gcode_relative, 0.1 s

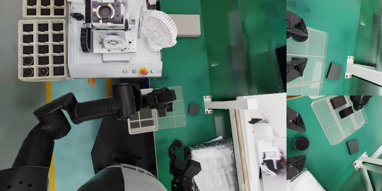R 179 -217 53, 61 -5 -79, -9 -100 0, 54. L 407 -92 52, 36 -60 -71, -85 -52 0, 53. Camera 279 79 884, 11 -4 -99, 31 -95 7

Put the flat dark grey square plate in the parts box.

T1 G91 G1 X0.0 Y0.0 Z0.0 A0.0 B0.0 C0.0 S54.2
T2 G91 G1 X-1.2 Y-24.5 Z-3.1 A0.2 B-0.1 C-3.5 S63.8
